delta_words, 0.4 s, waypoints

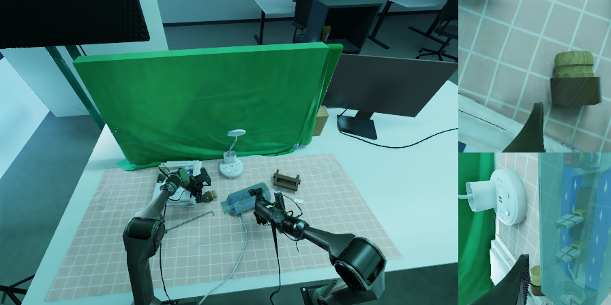R 99 811 417, -32 66 68, 22 75 -63, 99. L -138 843 481, 36 92 17, 42 0 -91, 74. Camera 916, -1 75 66, 100 2 0

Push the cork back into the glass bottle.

R right 2 down 3 near 1 tipright 1 open 1 L down 3 near 1 tipaway 0 close 1
